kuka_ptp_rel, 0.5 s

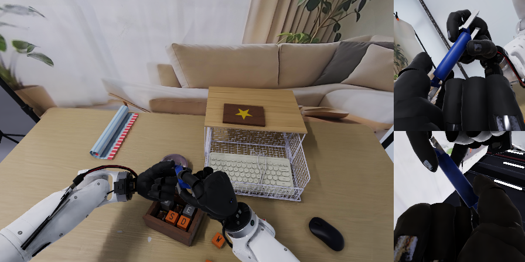R joints -92 -70 58 -90 -82 -26 -66, 357 22 282, 10 99 1, -47 6 -88, 15, tips 5 -130 205, 14 -147 192, -20 -127 106, -7 -125 94, 13 -116 90. L joints 65 -53 -41 -75 -77 33 -49, 404 27 258, 13 -60 79, -10 -80 -59, 35, tips -20 132 208, -2 172 204, -19 130 106, -5 129 94, 12 123 88. Camera 93 -24 719, 70 1 -72, 1 -100 -1

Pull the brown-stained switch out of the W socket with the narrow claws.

R: PTP_REL {A1 -0.04, A2 0.05, A3 0.00, A4 -0.05, A5 0.01, A6 -0.02, A7 0.00}
R: GRIP(0.0)
L: PTP_REL {A1 0.22, A2 0.29, A3 0.82, A4 2.61, A5 1.39, A6 -1.59, A7 -3.17}
L: GRIP(37.7)
L: SET_thumb({thumb_x -0.9, thumb_y -0.8, thumb_z 0.2})
